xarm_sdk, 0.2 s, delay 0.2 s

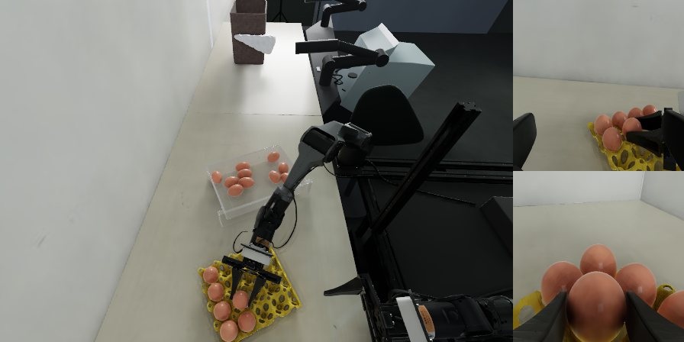R 374 233 65, 29 92 -24, 95 -30 0, 42. L 185 309 224, 99 8 -12, 9 -99 5, 98. Camera 330 399 736, 3 -66 -75, -100 -5 0
right.set_servo_cartesian([373.6, 233.0, 65.1, 179.4, -75.9, 72.9])
right.set_gripper_position(360)
left.set_servo_cartesian([184.9, 309.4, 223.7, 156.6, -82.2, 28.2])
left.set_gripper_position(850)

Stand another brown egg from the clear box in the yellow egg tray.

right.set_servo_cartesian([374.3, 233.5, 65.9, 180.4, -75.5, 72.0])
right.set_gripper_position(297)
left.set_servo_cartesian([185.0, 309.2, 223.7, 156.0, -82.2, 28.8])
